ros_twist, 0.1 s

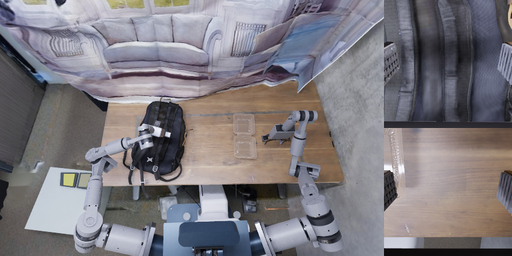R 451 -421 139, 0 0 -100, -2 -100 0, 81. L 515 216 187, 35 -7 -93, -28 -96 -4, 81. Camera 6 36 1322, 42 0 -91, -3 -100 -1

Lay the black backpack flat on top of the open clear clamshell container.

right_twist: {linear: {x: 0.000, y: 0.000, z: 0.000}, angular: {x: 0.00, y: 0.00, z: 0.00}}
right_gripper: {position: 0.081}
left_twist: {linear: {x: -0.004, y: -0.039, z: -0.036}, angular: {x: -0.07, y: 0.09, z: -0.01}}
left_gripper: {position: 0.081}
